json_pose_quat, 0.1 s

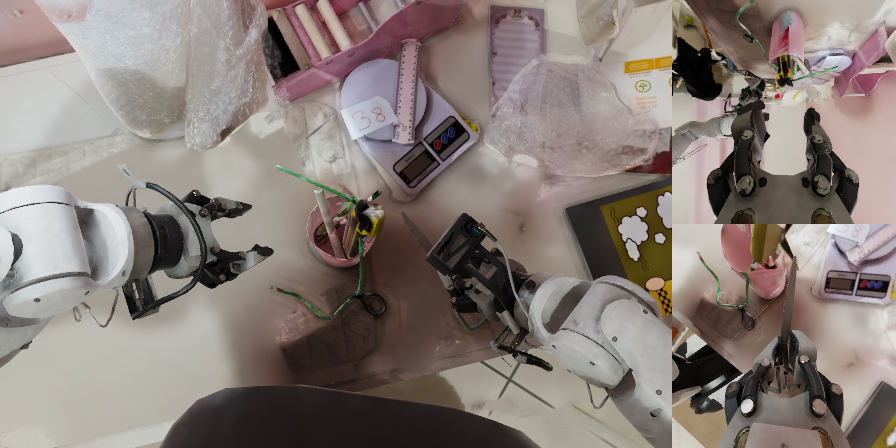R 368 -128 99, 34 62 -71, 84 -53 -6, 12. L 352 116 235, 30 -62 -72, 89 45 -1, 49. Camera 188 -3 1013, 23 3 -97, 12 -99 0
{"right": {"position": [0.368, -0.128, 0.099], "rotation": [0.209, -0.815, -0.435, -0.320], "gripper": 0.012}, "left": {"position": [0.352, 0.116, 0.235], "rotation": [0.314, 0.486, 0.791, -0.200], "gripper": 0.049}}

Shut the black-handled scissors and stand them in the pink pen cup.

{"right": {"position": [0.352, -0.106, 0.122], "rotation": [0.255, -0.781, -0.425, -0.381], "gripper": 0.000}, "left": {"gripper": 0.050}}
